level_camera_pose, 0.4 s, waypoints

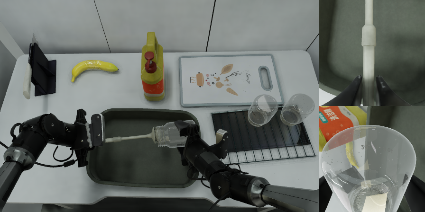R 24 733 280, -46 51 73, 5 83 -55, 76. L -215 731 266, 32 93 20, 11 17 -98, 15. Camera 869, -4 89 46, 100 5 0
R506683320454551573505583445076 L446683317532593520511517402015

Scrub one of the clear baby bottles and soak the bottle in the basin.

R506683320454551572506583445055 L442683315534592519511516402000
